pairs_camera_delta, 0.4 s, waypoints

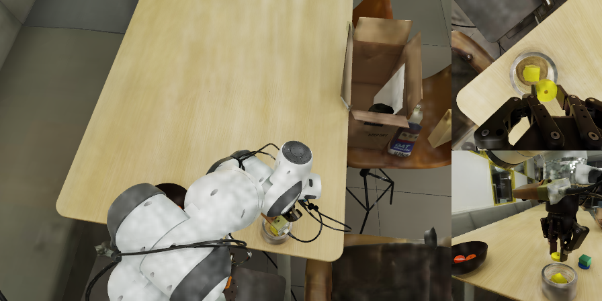R 152 182 1297, -3 52 85, -65 -66 38, 36. Camera 1297, 0 -52 -85

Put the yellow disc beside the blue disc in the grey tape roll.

position x=+4 y=+36 z=+25 rotation rx=-0.1 ry=+2.9 rz=+1.2 grip=-36
